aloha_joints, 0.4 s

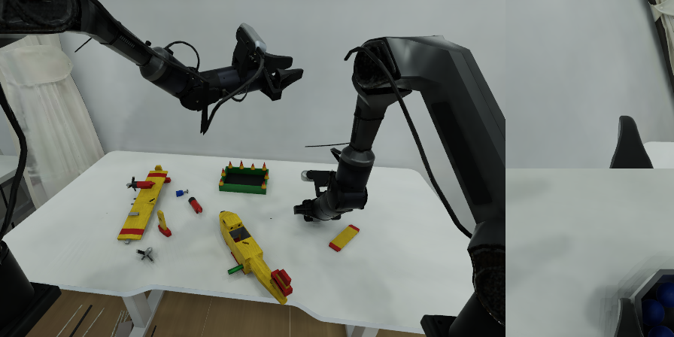R joints 21 140 -48 14 -37 -2, 395 -169 25, 63 12 -77, 19 -98 -1, 46. L joints -30 115 -73 38 -52 -6, 423 -77 398, 47 -87 11, -80 -48 -37, 40. Camera -175 -57 511, 85 9 -52, 11 -99 0
[-0.522, 2.004, -1.272, 0.671, -0.914, -0.098, 0.41, 0.374, 2.443, -0.844, 0.241, -0.641, -0.035, 0.46]

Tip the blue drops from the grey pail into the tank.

[-0.522, 2.004, -1.272, 0.671, -0.914, -0.098, 0.41, 0.461, 2.296, -0.818, 0.175, -0.445, 0.125, 0.00]
